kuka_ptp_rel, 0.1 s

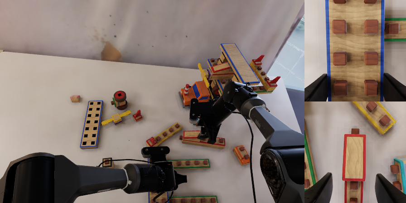R joints 14 117 -86 18 64 -86, 386 -162 91, -1 26 -97, 100 -2 -2, 49. L joints -66 113 -73 18 51 -86, 203 -27 47, 24 5 -97, 16 -99 -1, 63. Camera 2 -36 733, 60 8 -79, 13 -99 0

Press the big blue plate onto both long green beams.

R: GRIP(49.5)
L: PTP_REL {A1 0.00, A2 0.08, A3 -0.01, A4 0.03, A5 -0.09, A6 -0.04}
L: GRIP(22.5)
